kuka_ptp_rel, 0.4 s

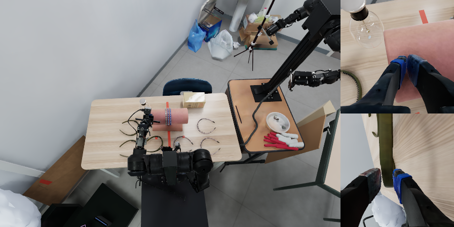R joints -22 3 -22 80 73 12 -21, 191 51 69, 59 71 -39, -24 -30 -92, 12. L joints -14 -12 10 103 -13 0 60, 394 116 213, 78 -17 -60, -21 -98 0, 1. Camera -179 3 1316, 46 -2 -89, -6 -100 -1

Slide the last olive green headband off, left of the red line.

R: PTP_REL {A1 1.39, A2 0.17, A3 -1.04, A4 -2.86, A5 0.93, A6 1.47, A7 0.82}
R: GRIP(0.0)
L: PTP_REL {A1 -0.19, A2 0.03, A3 -0.17, A4 -0.09, A5 -0.34, A6 -0.05, A7 0.36}
L: GRIP(2.0)
